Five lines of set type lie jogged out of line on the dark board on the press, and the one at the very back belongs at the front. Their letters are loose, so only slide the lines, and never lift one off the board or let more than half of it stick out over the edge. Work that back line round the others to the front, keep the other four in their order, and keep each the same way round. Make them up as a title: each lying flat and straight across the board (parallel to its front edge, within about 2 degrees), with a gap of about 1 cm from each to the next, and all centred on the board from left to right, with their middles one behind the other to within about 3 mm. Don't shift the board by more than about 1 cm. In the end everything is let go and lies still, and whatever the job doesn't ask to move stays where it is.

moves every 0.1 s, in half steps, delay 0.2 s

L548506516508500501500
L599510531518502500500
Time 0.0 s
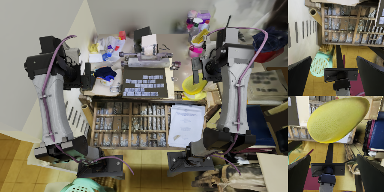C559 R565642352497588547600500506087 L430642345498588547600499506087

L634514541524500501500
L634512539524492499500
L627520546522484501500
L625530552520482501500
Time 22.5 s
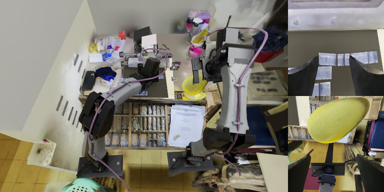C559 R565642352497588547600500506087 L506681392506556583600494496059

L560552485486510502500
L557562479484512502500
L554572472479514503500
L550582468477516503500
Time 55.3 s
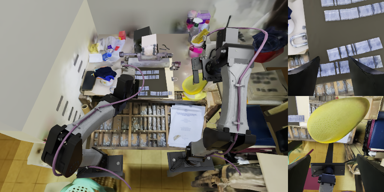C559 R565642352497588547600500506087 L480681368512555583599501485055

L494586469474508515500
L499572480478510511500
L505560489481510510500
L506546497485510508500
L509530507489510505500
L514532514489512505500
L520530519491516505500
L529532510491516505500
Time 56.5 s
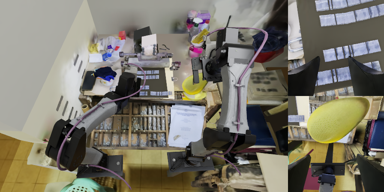C559 R565642352497588547600500506087 L483682372515555582598501481055

L515546510513504506500
L517538512507504507500
L516530514501504508500
L517536512493506509500
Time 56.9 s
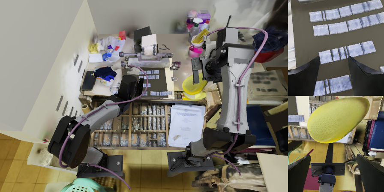C559 R565642352497588547600500506087 L487682375518544588598500480055

L520542515489508511500
L519556506484510512500
L517568496482510514500
L511568491482510514500
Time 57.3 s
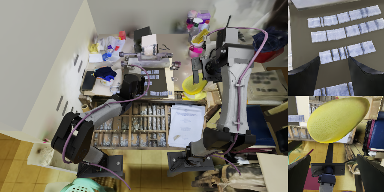C559 R565642352497588547600500506087 L489682378518542589598501480054

L509568489482510514500
L510566487482510512500
L508566487482510512500
L508568485482510512500
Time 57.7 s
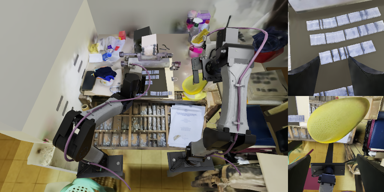C559 R565642352497588547600500506087 L489682379518541589598501480054

L508568485482510512500
L508568485482510512500
L508568485482510512500
L518570486480516512500
L528572485479522509500
L540572483479526509500
L549574480479526507500
L543574477479524507500
L539574475479522507500
L535574474479522509500
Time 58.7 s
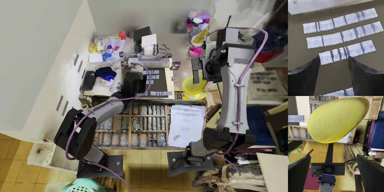C559 R565642352497588547600500506087 L491682380520541589597501477054

L533574474477522509500
L533574474477520509500
L533572474479520507500
L532570474479520507500
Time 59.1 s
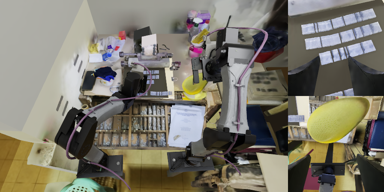C559 R565642352497588547600500506087 L492682381521541589597501476054

L530572473479520507500
L530572471479520507500
L532574472477520507500
L532574472477518507500
L532574472477518507500
L532572472479518507500
L532572474479518507500
L532574472479518507500
L532574472477518507500
L532574472477518509500
L532574472479518509500
L532572474479518507500
L530572471479518507500
L530574471477518507500
L498576466478512511500
L467576462478504515500
L473536472489504509500
L487490490500502502500
L494464497502502500500
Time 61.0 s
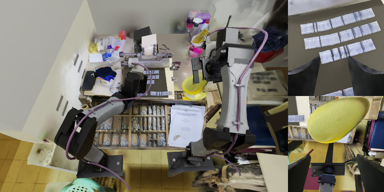C559 R565642352497588547600500506087 L492682380521541589597501476054

L498436502
L482448467502492498506
L465464439505480495506
L441482408503466494513
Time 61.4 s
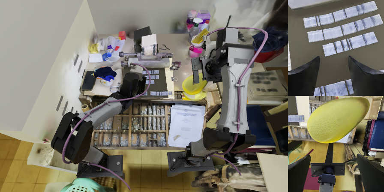C559 R565642352497588547600500506087 L489680377520545587597502476055

L431504393497458496510
L443522422499466496506
L461532457505476495500
L478546483500486498500
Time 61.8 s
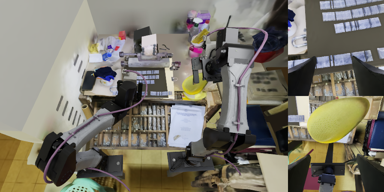C559 R565642352497588547600500506087 L483677364511545588599502487069

L489548491494494503500
L497538496494498503500
L501540494491500505500
L498550488489502507500
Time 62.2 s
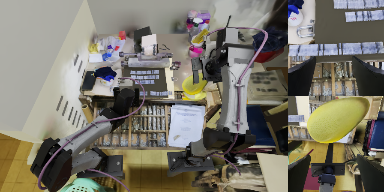C559 R565642352497588547600500506087 L478681359503544590600500496069

L496560483485504508500
L495570477480504512500
L494580471476506513500
L493578473476506513500
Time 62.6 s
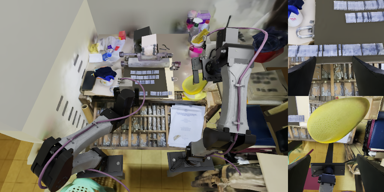C559 R565642352497588547600500506087 L478682359503542591600499497069

L493576473476506511500
L493574473476506511500
L493574473478506511500
L493572473478506511500
L493574473476504513500
L493574473476504513500
L493570475478504511500
L494560485480504512500
L493550495485502510500
L492538503487500508500
L493530509491498509500
L494526517493498507500
L495520524495498507500
L499522528493500505500
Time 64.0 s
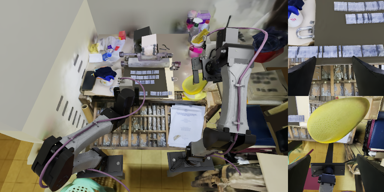C559 R565642352497588547600500506087 L478682360502542591600499498069

L502526531491502505500
L500532528489502507500
L501536526489502507500
L498548518485504508500
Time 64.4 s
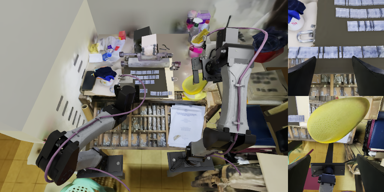C559 R565642352497588547600500506087 L478682364500541591600499500069

L495560507481506510500
L496560500481506510500
L497558496481506510500
L497556494481506510500
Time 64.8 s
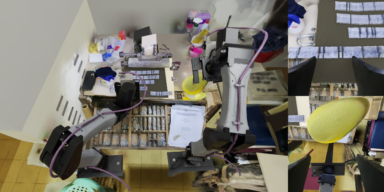C559 R565642352497588547600500506087 L478682368499541591600499502069

L497554494483506508500
L497554494483506508500
L495554493481506510500
L497556494481506510500
L497554494483506510500
L497556492483506510500
L495556491483506510500
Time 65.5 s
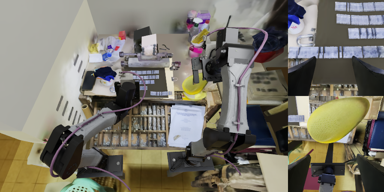C559 R565642352497588547600500506087 L478682368499541591600499501069

L496564469479506509500
L498572449476508511500
L500530466489504505500
L504486484502500498500
L505458495
L506434497504500499500
L458446511504518500516
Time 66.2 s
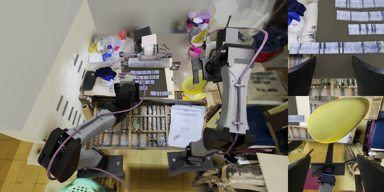C559 R565642352497588547600500506087 L477682366499543590600500501069

L410466525506534501516
L415518520497534506508
L465572504489536509500
L515584494485534508500
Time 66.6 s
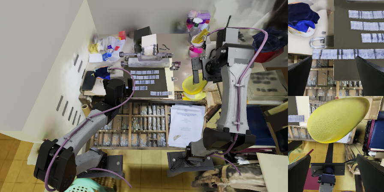C559 R565642352497588547600500506087 L464674368500540592600499501085

L515572490485524506500
L510552487487516506500
L505564478481512508500
L501576472477510509500
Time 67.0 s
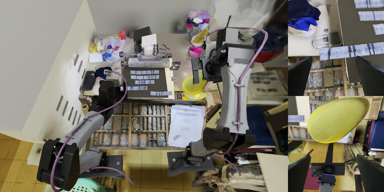C559 R565642352497588547600500506087 L462681369508542590600501491085

L498588468472510511500
L500586468472510511500
L500584468472510511500
L500582468474510511500
